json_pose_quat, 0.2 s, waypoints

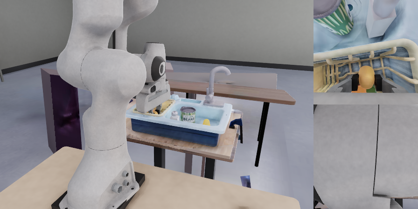R 359 10 65, -1 0 -100, -98 18 1, 28. Camera -474 -352 467, 85 36 -37, 39 -92 -1
{"arm": {"position": [0.359, 0.010, 0.065], "rotation": [0.004, 0.642, -0.767, -0.001], "gripper": 0.028}}

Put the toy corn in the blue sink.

{"arm": {"position": [0.360, 0.010, 0.065], "rotation": [0.004, 0.642, -0.767, -0.002], "gripper": 0.022}}
